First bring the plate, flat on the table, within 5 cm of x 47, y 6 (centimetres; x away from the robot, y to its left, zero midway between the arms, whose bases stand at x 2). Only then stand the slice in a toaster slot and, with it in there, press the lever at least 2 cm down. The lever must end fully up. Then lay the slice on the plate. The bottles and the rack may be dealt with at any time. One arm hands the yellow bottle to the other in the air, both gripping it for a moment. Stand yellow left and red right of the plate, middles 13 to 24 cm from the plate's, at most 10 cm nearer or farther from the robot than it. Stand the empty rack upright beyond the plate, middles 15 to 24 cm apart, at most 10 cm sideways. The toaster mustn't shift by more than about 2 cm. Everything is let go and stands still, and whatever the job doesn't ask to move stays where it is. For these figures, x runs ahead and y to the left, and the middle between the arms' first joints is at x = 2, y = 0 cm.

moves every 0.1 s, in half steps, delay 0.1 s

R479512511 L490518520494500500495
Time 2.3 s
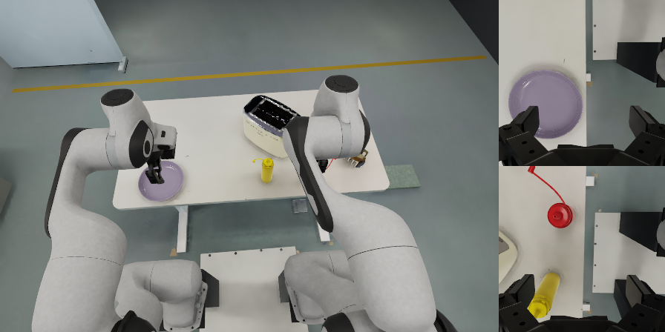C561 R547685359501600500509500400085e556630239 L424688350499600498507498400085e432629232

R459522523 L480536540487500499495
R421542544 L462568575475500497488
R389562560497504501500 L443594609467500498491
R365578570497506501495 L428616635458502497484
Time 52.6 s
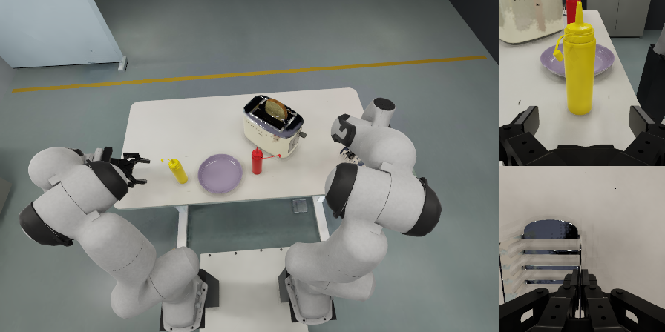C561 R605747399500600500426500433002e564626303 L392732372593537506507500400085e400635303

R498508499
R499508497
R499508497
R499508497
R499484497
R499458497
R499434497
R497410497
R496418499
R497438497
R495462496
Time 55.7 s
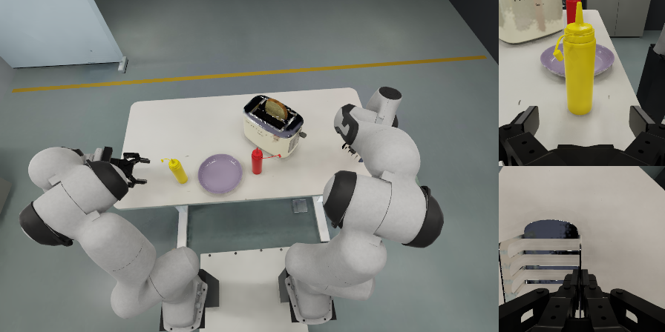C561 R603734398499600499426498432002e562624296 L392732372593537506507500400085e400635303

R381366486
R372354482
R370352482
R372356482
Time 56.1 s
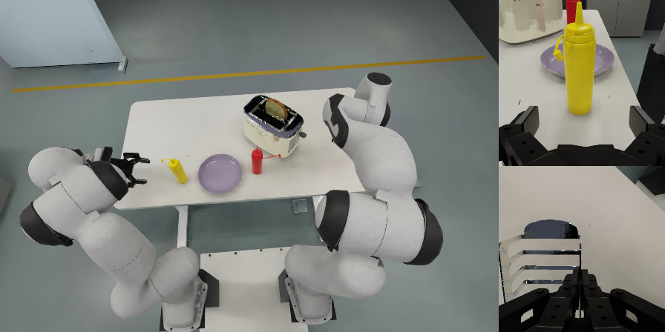C561 R586717397499600499427498432002e557622286 L392732372593537506507500400085e400635303

R368368487503504499498
R361378493
R349398501
R339412510
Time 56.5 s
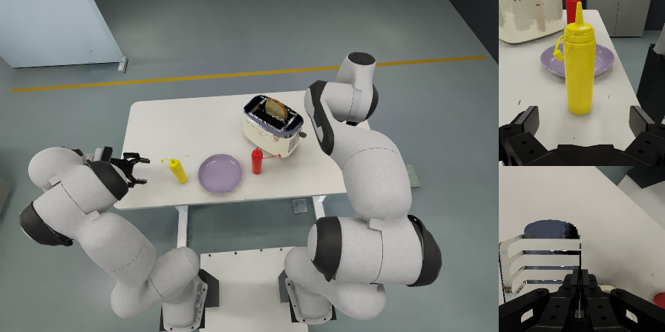C561 R566697394500600500427500431002e552621276 L392732372593537506507500400085e400635303

R331434520500502500498
R328452528
R325472535
R324486543
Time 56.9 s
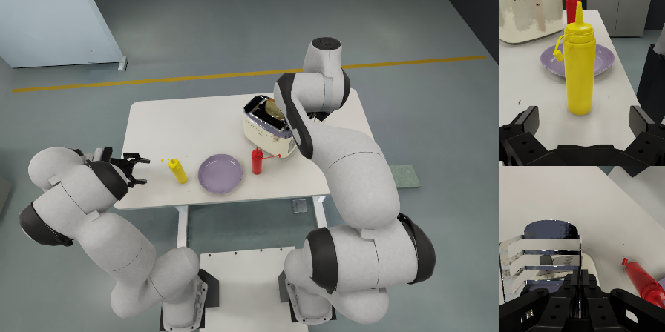C561 R541687395501600501428501430002e550621275 L392732372593537506507500400085e400635303

R321496551497504503498
R320500554495504502498
R319500556495504502498
R321500557496504500498
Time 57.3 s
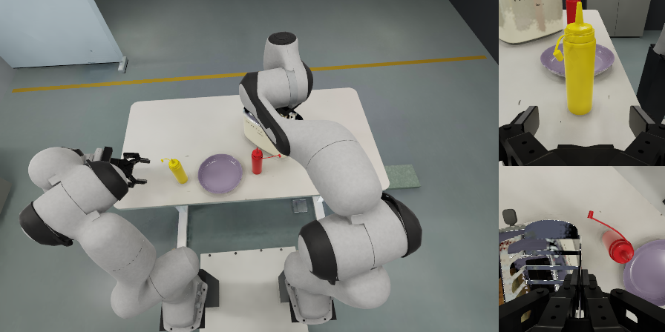C561 R514686399500600501429501430002e547622283 L392732372593537506507500400085e400635303

R324506560
R325512563
R334540568
R341564571
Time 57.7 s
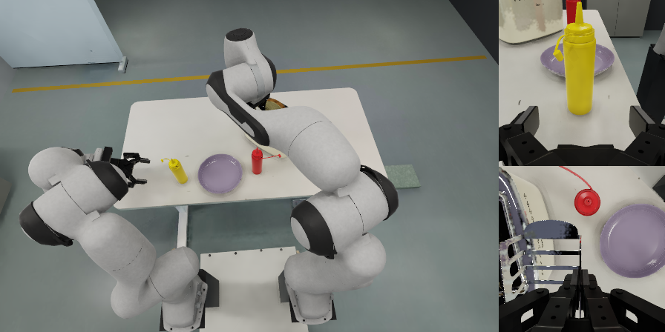C561 R490687403499600501429500430002e544624295 L392732372593537506507500400085e400635303

R366602574
R384628577
R407650578
R425662576
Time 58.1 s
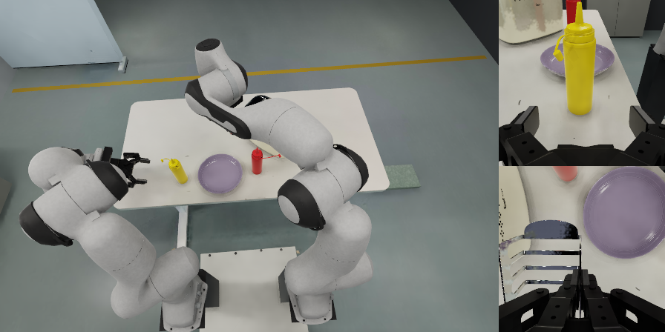C561 R469699409501600499429500430002e538631312 L392732372593537506507500400085e400635303

R438660570
R446656567503504503498
R459632555506504502498
R469610546506504502498
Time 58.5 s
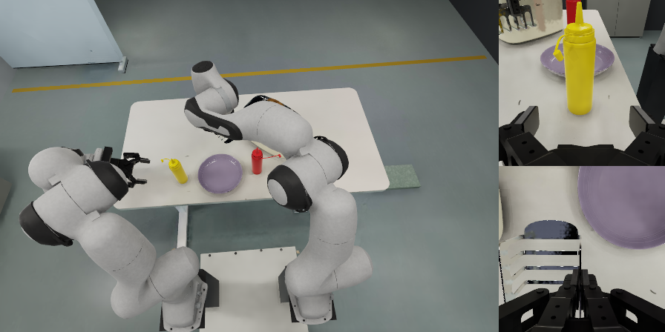C561 R459728417501600497429498430002e533641326 L392732372593537506507500400085e400635303

R480582535506504502498
R487562529506504502498
R492550525506504500498
R493548523506504500498
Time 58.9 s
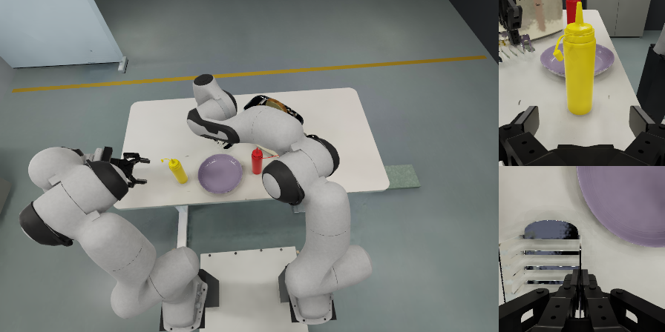C561 R456741419500600497429498429002e530647331 L392732372593537506507500400085e400635303

R495534519506504500498
R495522517506504500498
R498510516506504500536
R498504516506504500536
